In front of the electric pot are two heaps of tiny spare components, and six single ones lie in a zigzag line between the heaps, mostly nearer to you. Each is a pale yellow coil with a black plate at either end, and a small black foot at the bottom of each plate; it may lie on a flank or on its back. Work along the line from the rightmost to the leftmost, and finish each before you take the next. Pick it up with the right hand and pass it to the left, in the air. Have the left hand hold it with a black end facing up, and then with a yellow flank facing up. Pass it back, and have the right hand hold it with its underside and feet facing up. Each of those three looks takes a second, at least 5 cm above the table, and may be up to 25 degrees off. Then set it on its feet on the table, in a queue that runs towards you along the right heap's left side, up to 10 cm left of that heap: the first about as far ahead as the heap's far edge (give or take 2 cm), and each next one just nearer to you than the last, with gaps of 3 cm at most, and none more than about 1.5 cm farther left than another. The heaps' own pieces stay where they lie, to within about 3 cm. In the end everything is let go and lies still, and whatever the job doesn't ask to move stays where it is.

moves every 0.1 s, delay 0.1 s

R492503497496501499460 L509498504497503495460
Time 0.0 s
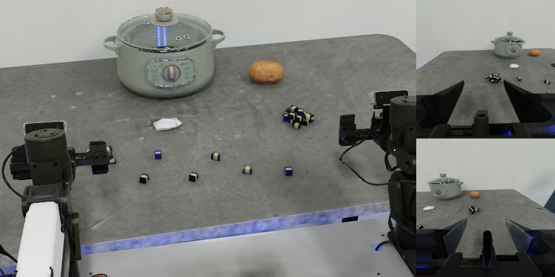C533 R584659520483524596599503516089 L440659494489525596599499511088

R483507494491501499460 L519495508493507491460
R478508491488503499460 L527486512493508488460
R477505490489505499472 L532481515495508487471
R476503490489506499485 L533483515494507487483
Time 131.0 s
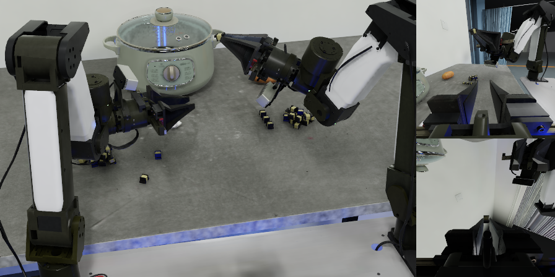C533 R513618527411467531468495405013 L499647515592499538538501408026

hold
hold
hold
hold
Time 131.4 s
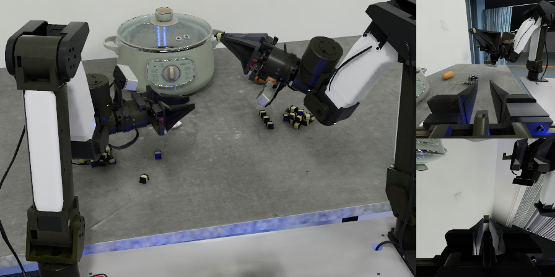C533 R513618527411467531470492405013 L499647515592499538538501408026

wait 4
R500500500479492508490
R500500500458484515490
R500499500445480519490
R500499500442478520490
R500500501441478520490
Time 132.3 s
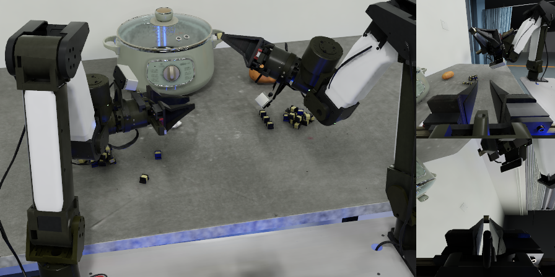C533 R513617527411466531495440420012 L499647515592499538538501408026

R500501500440478520490
R500501500440478520490
R500501500440478520490
R499502500439477520490
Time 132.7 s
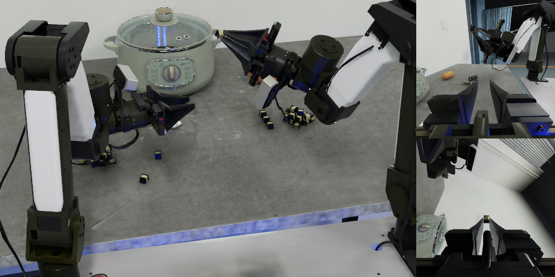C533 R513617527411466531529406482013 L499647515592499538538501408026

R499502500439477521490
R499502500440477520490
R500501500440478520490
R504510503454490512490
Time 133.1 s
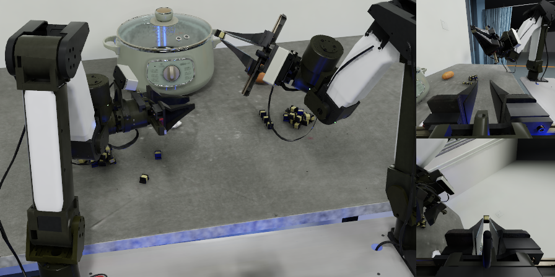C533 R513617527411466531546431557013 L499647515592499538538501408026

R509521507468501502490
R514531512476508496490
R517535514479510494490
R513525510486507496490
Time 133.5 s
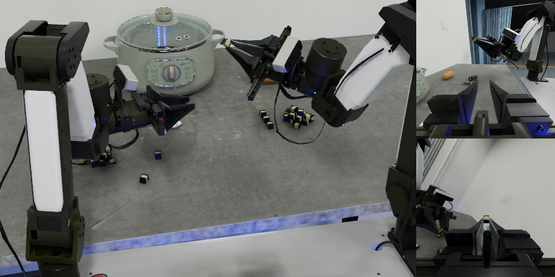C533 R518626530413479545549453574013 L499647515592499538538501408026

R514525509487507497490
R517529511484509497490
R513522509487507498490
R514523509487508498490
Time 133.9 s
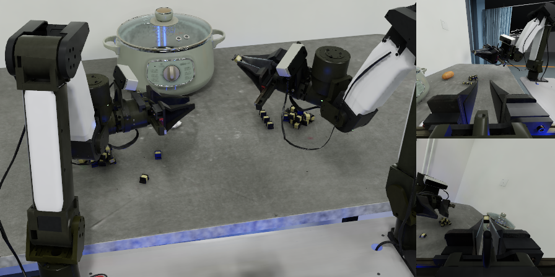C533 R523635534417491555554463576013 L499647515592499538538501408026

R517527510485510497490
R520533512482513496490
R520532512482514497490
R520532512482514497490
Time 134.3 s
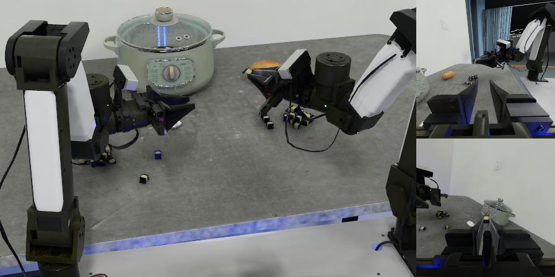C533 R529645538426506567564475573013 L499647515592499538538501408026

R519530511482515497490
R518530510483515498490
R516529509484516498490
R514526508485516499490
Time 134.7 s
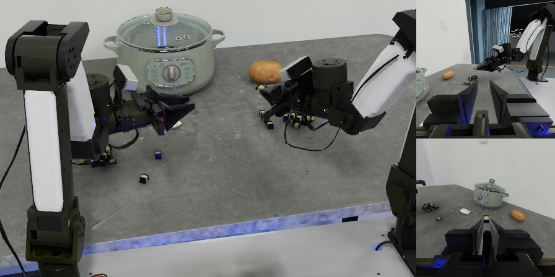C533 R536657542440525576576487563013 L499647515592499538538501408026

R513525508485517499490
R512524508485517499490
R511523507486518499490
R510522506487518499490
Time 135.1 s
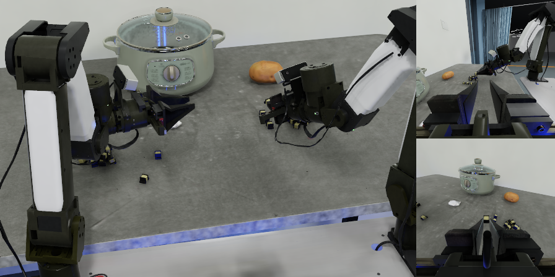C533 R541667545460543581589497545013 L499647515592499538538501408026

R509522506487519499490
R508520505488520499490
R508520504489520499490
R507518504493513500490
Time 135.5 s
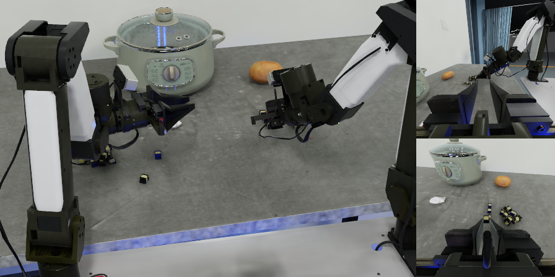C533 R543675547479555581597500525013 L499647515592499538538501408026

R505517503497506500490
R502514503
R501510504
R500505503
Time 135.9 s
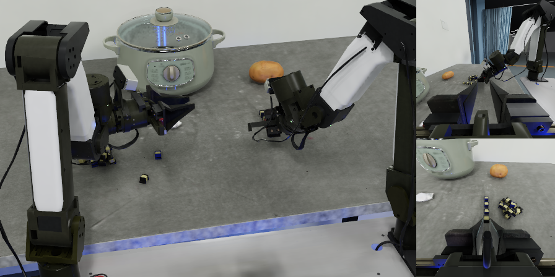C533 R544681548482557580598500522013 L499647515592499538538501408026

R499504502
R500505502
R500506502
R500506502
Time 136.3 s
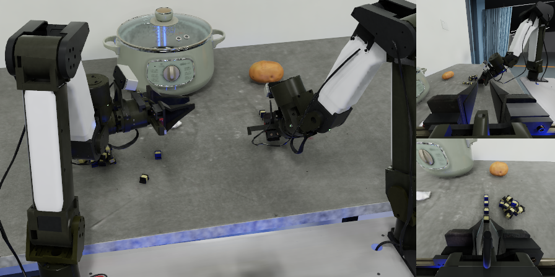C533 R543683549482557580598500522013 L499647515592499538538501408026

R499506502
R500505502
hold
hold
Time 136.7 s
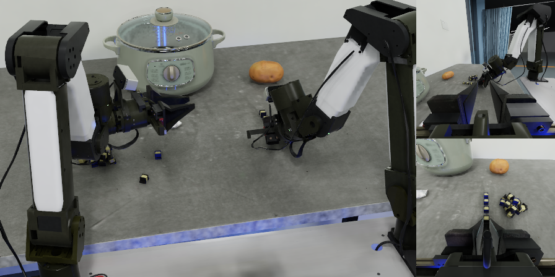C533 R543685549482557580598500522013 L499647515592499538538501408026

hold
hold
hold
hold
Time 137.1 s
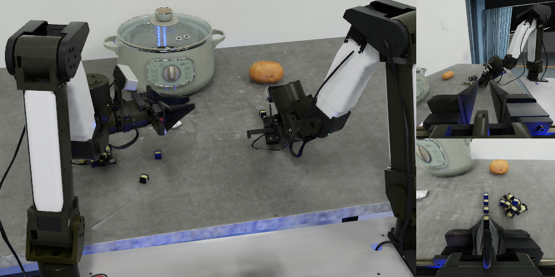C533 R543685549482557580598501522013 L499647515592499538538501408026

R500500499500500500516 L497496499494500500500
R500500499500500500516 L495492499488499501500
R500496497500500500511 L492488498484499501500
R501492495 L491489498482499500500
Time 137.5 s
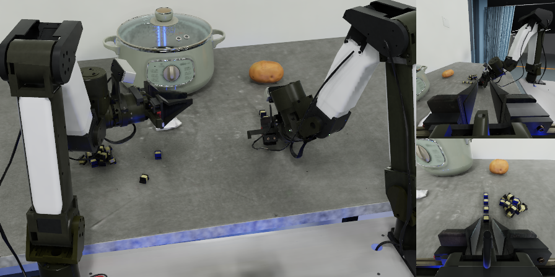C533 R544685549482556581598501522027 L497643515592504539539492408026

R502484492 L491489498482499500500
R503480490 L491489498482499500500
R499478489498502500500 L491488497482498500500
R495480488496502499500 L491488497482498500500
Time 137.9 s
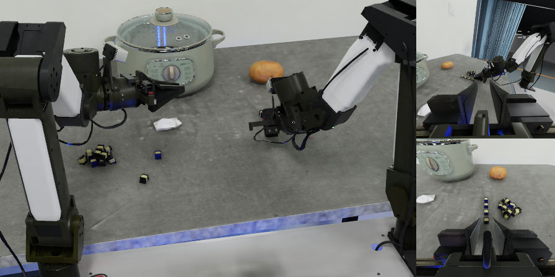C533 R544677546481556581598501522027 L493637515591512540542473413026

R484482486495502499500 L492488497483498500500
R477484484495503499500 L492489497483498500500
R484491487496503499500 L495493497488498500500
R483493488496503498500 L495493497489498500500
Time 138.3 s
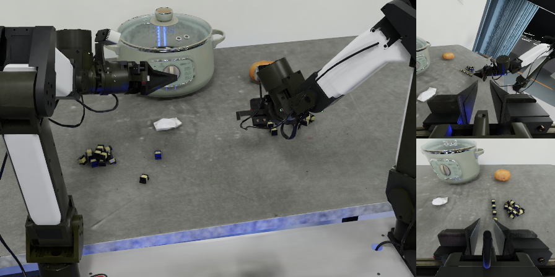C533 R535670541481560578598502521027 L490633514590520539544457421026

R477492487496503498500 L494490498488497501500
R480494489497502499500 L495491500491498501500
R482497490496503499500 L494492499489497500500
R476496489496504499500 L493491499487496500500
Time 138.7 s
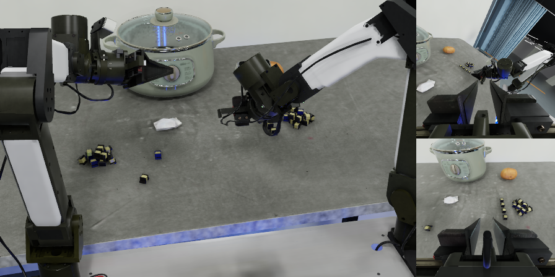C533 R527668537484564575598502519027 L488630514589526539546447429026

R481496490497503500500 L495492500491497501500
R483498490497503499500 L495493499490496501500
R478498490497503498500 L493491499488495501500
R470497487496503499500 L492488499486494501500
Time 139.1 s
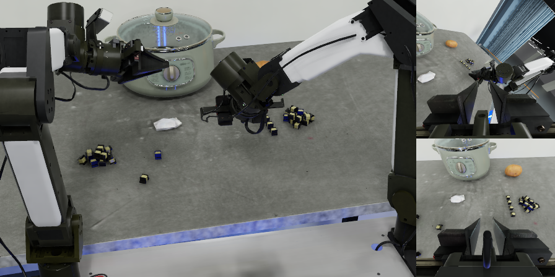C533 R516666533485567573598503518027 L486626513586532539550438440026

R472499487496503498500 L492489499485494501500
R475501489496504498500 L492490499485494500500
R476502489496504498500 L492492499484494500500
R477502490496504498500 L493492499485493501500
